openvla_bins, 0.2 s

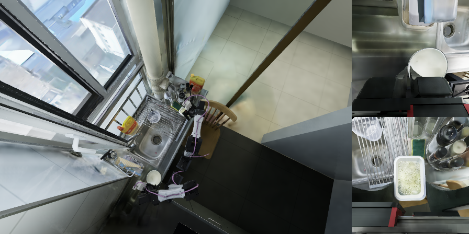R 104 -34 1272, -56 -17 81, 61 -75 25, 82. L -215 550 1167, -45 -11 88, 49 -86 15, 5. Camera 1349, 0 -31 -95

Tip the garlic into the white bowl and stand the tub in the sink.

128 128 128 128 128 128 163 127 132 134 128 128 128 0
